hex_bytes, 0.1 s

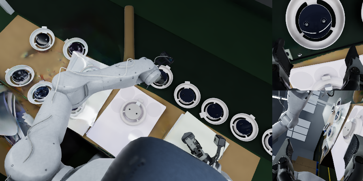R 218 869 68, -60 -13 79, 18 94 29, 97. L 116 968 389, 29 92 27, 66 1 -75, 97. Camera 1064, 0 95 31, 100 0 0

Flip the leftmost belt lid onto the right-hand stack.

80080080080080080032B8327F782B80B835800330
